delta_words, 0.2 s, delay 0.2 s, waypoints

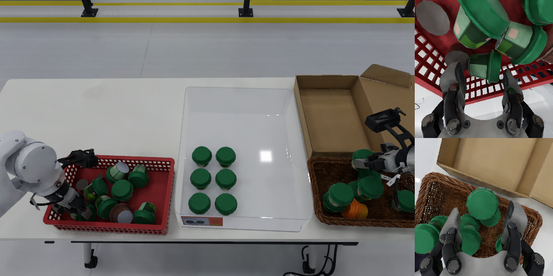R 410 658 393, -20 82 54, 94 0 34, 77. L -343 724 283, 9 99 -4, 91 -10 -41, 64. Camera 773, -1 82 57, 100 2 0

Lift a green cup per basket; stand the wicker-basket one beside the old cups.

R left 2 down 14 away 8 ccw 1 close 1 L right 2 down 14 near 2 tipaway 0 close 1
